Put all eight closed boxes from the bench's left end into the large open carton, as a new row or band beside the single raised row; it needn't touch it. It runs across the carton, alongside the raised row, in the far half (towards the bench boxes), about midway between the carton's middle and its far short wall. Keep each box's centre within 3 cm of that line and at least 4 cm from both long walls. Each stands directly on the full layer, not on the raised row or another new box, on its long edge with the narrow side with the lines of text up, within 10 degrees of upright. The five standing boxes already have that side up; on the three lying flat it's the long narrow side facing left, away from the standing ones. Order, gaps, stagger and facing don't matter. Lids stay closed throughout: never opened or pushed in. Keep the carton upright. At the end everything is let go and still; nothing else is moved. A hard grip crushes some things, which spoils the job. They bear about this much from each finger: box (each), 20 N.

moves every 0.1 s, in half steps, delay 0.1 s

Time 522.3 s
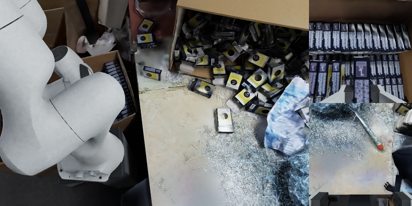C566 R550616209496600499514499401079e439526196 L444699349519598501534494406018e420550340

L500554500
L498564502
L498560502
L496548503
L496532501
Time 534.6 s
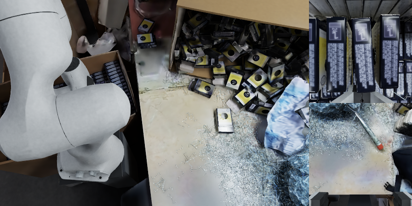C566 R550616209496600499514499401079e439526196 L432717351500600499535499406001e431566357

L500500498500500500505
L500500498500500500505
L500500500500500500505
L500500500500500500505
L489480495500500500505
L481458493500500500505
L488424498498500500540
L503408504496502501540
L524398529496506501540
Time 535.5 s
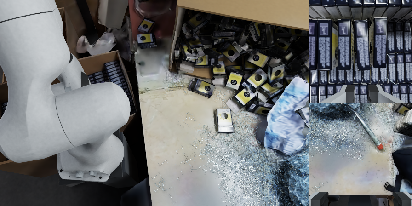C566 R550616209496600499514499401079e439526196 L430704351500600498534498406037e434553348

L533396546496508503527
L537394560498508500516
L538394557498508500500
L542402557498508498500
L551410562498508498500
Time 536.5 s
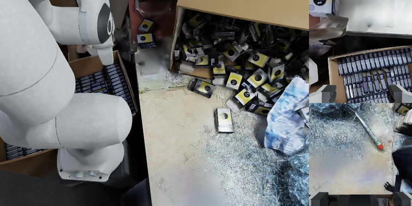C566 R550616209496600499514499401079e439526196 L462666385500600499518499402063e458525317

L598490577500504498500
L598488577500506500500
L597488575
L577492560500502502500
L557494547
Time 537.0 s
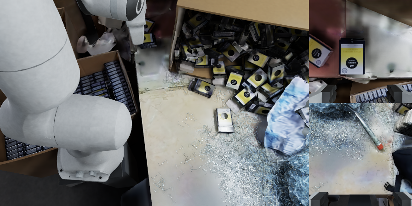C566 R550616209496600499514499401079e439526196 L487663404501600500514500401063e464529326

L523498521
L507498507
hold
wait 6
L500520498
L500542498
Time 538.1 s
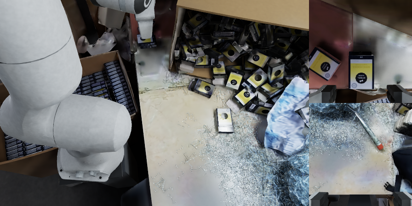C566 R550616209496600499514499401079e439526196 L490664407500600499514499401063e466532330

L500564500
L499566504502502502500
L499550506
L501536504
L501524504
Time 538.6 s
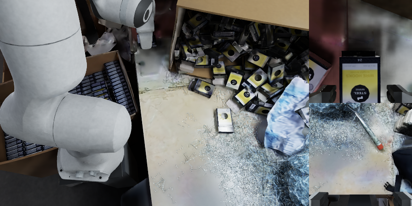C566 R550616209496600499514499401079e439526196 L490678406500600500513500401063e467537338

L499518504
L501510504502500500488
L500504502500500500488
L500502502500500500495
hold
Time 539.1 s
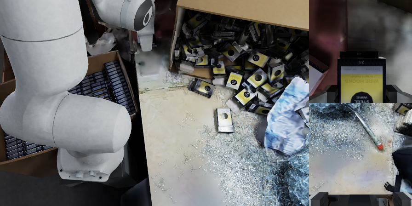C566 R550616209496600499514499401079e439526196 L490680407500600500513500401053e467538339

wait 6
L500474500
L500446500
L501424480502498498500
L502426455503496495500
L505468419505492493500
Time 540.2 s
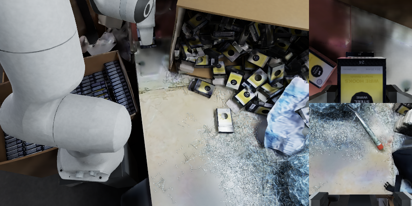C566 R550616209496600499514499401079e439526196 L491668404501600501515501401053e466533332

L510500400505488491500
L513520393505476491500
L511516402505466489500
L509512408503458492500
L509516404501452494500
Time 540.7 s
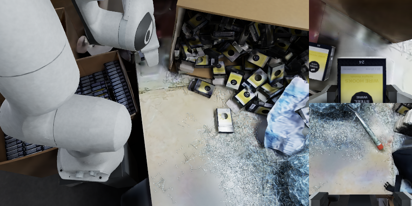C566 R550616209496600499514499401079e439526196 L493671378508600505541501409053e467527321

L511520406496448499500
L511520408492444503500
L511522420491450509500
L508522428490456514500
L504532457493474509500
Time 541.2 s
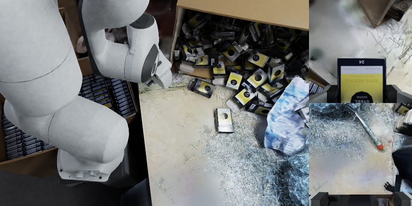C566 R550616209496600499514499401079e439526196 L495677355501600501579499438053e474528319

L502540486498492502500
L495536505
L496522503
L506502497502500500525
L504500497500500500525
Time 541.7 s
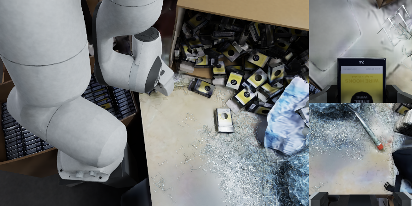C566 R550616209496600499514499401079e439526196 L496684354500600500581500441063e480532325

L500500498500500500514
hold
hold
hold
hold
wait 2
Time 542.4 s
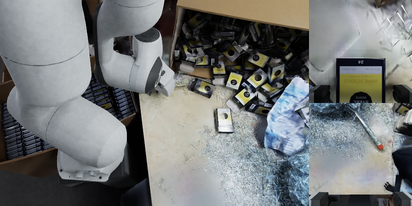C566 R550616209496600499514499401079e439526196 L496684354500600500581500441078e480531324

hold
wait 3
L500476500
L500452500
L493448505489482493500
L485466510480464489500
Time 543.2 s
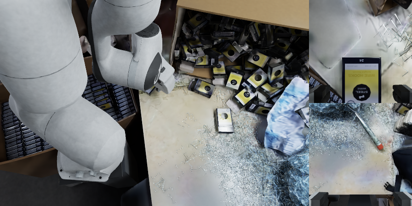C566 R550616209496600499514499401079e439526196 L496677353502600498584497446078e476528318

L472488528471448482500
L476496530464438475500
L485500524460436475500
L483504525459436480500
L488510518454440486500
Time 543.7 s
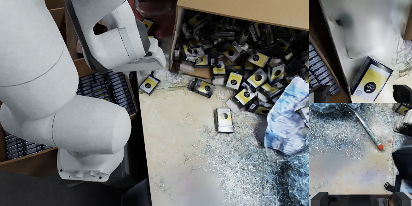C566 R550616209496600499514499401079e439526196 L488675360528592474596473506078e466527320

L498512512452444487500
L501514508448448491500
L503516506447450493500
L505516505447452493500
L505516505447452493500
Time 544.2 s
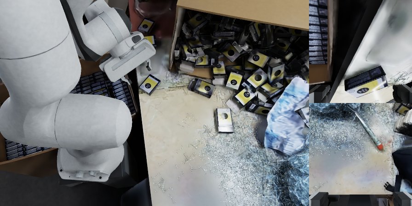C566 R550616209496600499514499401079e439526196 L487679360553571454576484564078e460533334

L505514505457462494500
L503512506467472495500
L505504505484484498500e506514517
L503500504e511504505
L504498501
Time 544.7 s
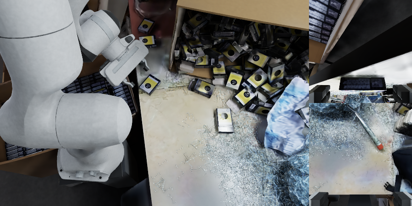C566 R550616209496600499514499401079e439526196 L487681361566557451559500581078e457540343

hold
hold
hold
hold
hold
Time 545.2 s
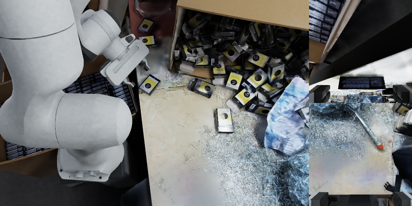C566 R550616209496600499514499401079e439526196 L488681361566557451559500581078e459540342

L508504497
L513506492
L520510485
L520512483
L520510485
L520510485
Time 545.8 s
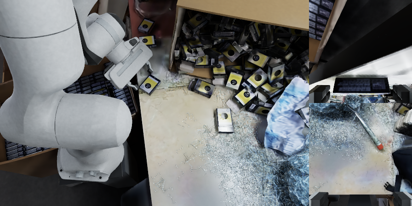C566 R550616209496600499514499401079e439526196 L492683358566557451559500581078e460540343

L513506492
L503504495
hold
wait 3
L500500500500500500491
L500500500500500500491
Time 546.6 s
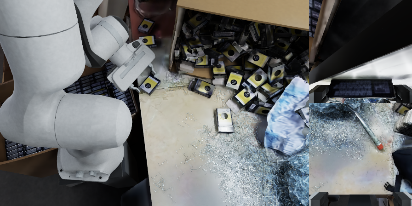C566 R550616209496600499514499401079e439526196 L494683357566557452559500581071e461540342

hold
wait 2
L500472500496498503500
L500444500493496507500
L492428499490488516500
L484436498487484522500
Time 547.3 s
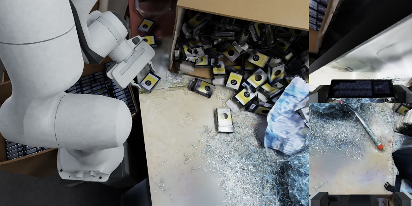C566 R550616209496600499514499401079e439526196 L493674357565559452555507583071e460535336

L469462494478474531500
L458476500471464540500
L443490500466456549500
L439496496461452554500
L437500497459450556500
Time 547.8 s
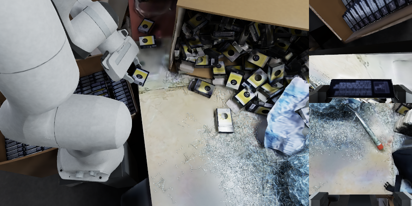C566 R550616209496600499514499401079e439526196 L481669357556570456511547588071e459528324

L437500499459450556500
L439502494461448556500
L442506488463448556500
L446514477465446555500
L450518473465444555500
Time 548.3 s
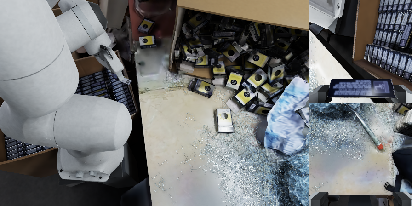C566 R550616209496600499514499401079e439526196 L464671354539579453441561553071e457527322

L455526464469442555500
L458532457473442554500
L463538451477444554500
L463538449477444554500
L465540452479448549500
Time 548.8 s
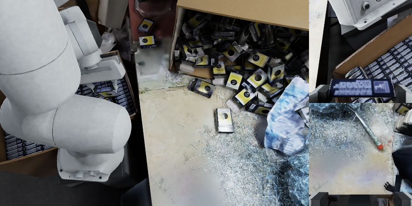C566 R550616209496600499514499401079e439526196 L453680342525583450404526494071e458529327

L469542454480452543500
L481552462486464530500
L491564467490478518500
L503566477495490507500
L506560485
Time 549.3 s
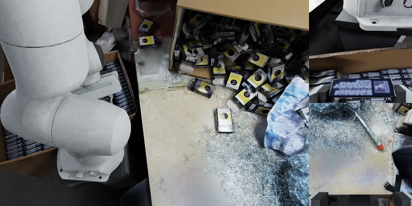C566 R550616209496600499514499401079e439526196 L449694332519581445406499466071e462538340

L504530497
L502508500
L503496506
hold
hold
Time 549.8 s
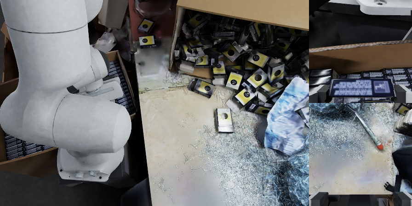C566 R550616209496600499514499401079e439526196 L449698331520582446406500465071e462545347

hold
L500516500
L500534500
L500562500
L500572502
L500562502
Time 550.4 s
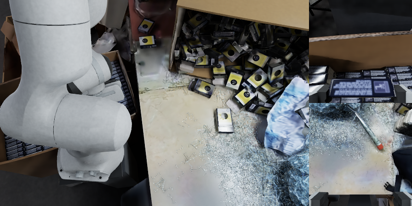C566 R550616209496600499514499401079e439526196 L450708331520581446406500465071e461552354

L500546502
L502526498
L501520496
L501510496502500500507
L500504500502500500507
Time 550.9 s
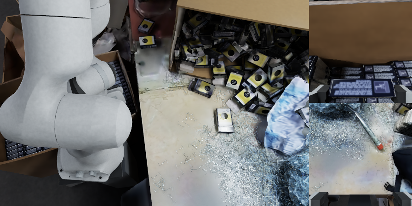C566 R550616209496600499514499401079e439526196 L450715330520582446406500465072e459561360

L500500502502500500505
L498500500
hold
hold
hold
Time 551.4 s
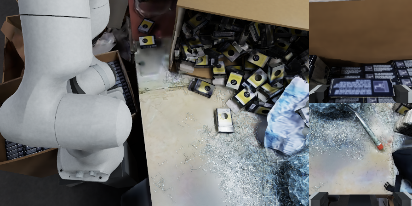C566 R550616209496600499514499401079e439526196 L450715330520582446406500465076e459560359

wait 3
L497472510
L493444521
L490416530500504498500
L490412528499510496500
L489430524505526489489
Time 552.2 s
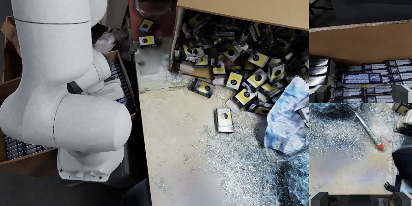C566 R550616209496600499514499401079e439526196 L448701336520583447405503468076e462548350

L491448523510538482489
L491458523516558473500
L492458527521576465505
L494456531525582460500
L494460527524584458500
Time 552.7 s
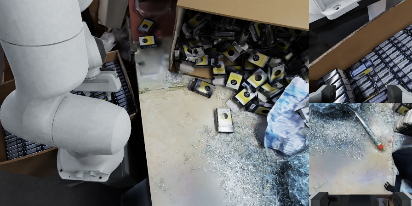C566 R550616209496600499514499401079e439526196 L447689344514587452410531530063e460535336

L494462527523584460500
L496462529523586462500
L496462529523588462500
L496464527521588465500
L494464527520588469500
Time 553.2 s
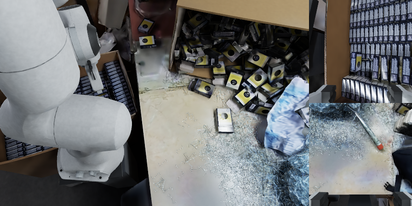C566 R550616209496600499514499401079e439526196 L446679353511592462480539590063e456527323

L498464529520590471500
L502466530520590471500
L506470531518590471500
L515476538519592475500
L524480543517594477500
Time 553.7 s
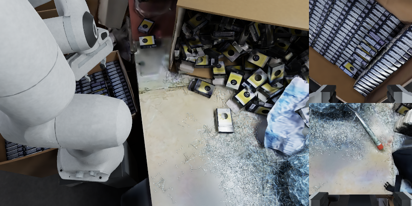C566 R550616209496600499514499401079e439526196 L448670362507596473567515573063e455524314

L535486548517594479500
L542490553518594481500
L552496557516594484500
L559502560514594486500
L564504568514594488500
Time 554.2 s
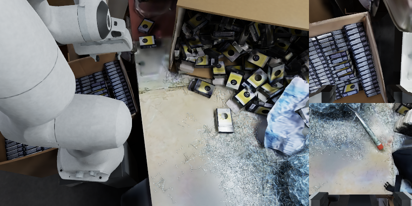C566 R550616209496600499514499401079e439526196 L460668376504599484599494489063e458524316

L566504570514596488500
L571504573513596492500
L574504581513596494500
L578504584512592498500
L576504584512588500500
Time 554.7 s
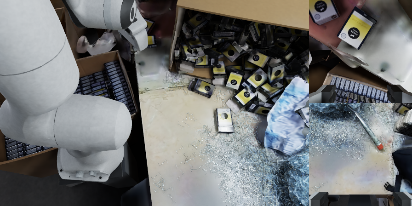C566 R550616209496600499514499401079e439526196 L480668397502600495549495413063e463529325

L560502566508568501500
L543502549506548501500
L515502522502524502500
L505502505
L497504496
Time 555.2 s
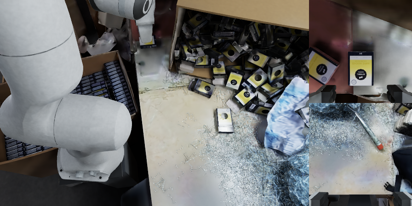C566 R550616209496600499514499401079e439526196 L490668407500600501513500401063e465533333

hold
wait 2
L496522501
L492542503
L493560505
L495560507
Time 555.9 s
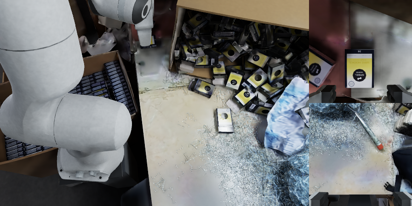C566 R550616209496600499514499401079e439526196 L488676407500600500513500401063e465536337

L499546504
L501534504
L500520502
L500516502
L500508502500500502487
